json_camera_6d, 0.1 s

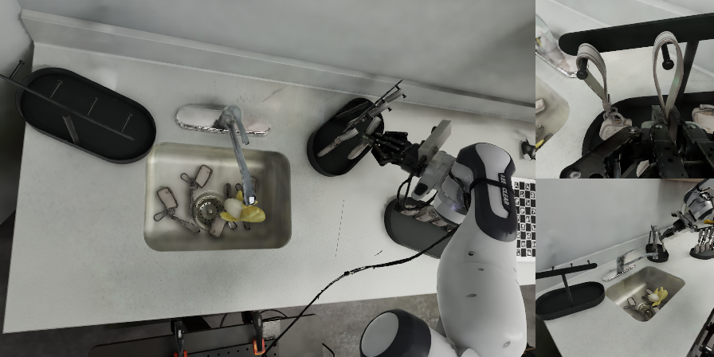R 265 -113 913, -75 -48 45, 66 -57 49, 10. Camera 1018, 36 -16 -92
{"arm": {"position": [0.265, -0.113, 0.913], "rotation": [-0.018, -0.666, -0.746, 0.657, -0.571, 0.493], "gripper": 0.010}}

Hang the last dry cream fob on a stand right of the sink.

{"arm": {"position": [0.266, -0.114, 0.913], "rotation": [-0.015, -0.663, -0.748, 0.657, -0.571, 0.493], "gripper": 0.000}}
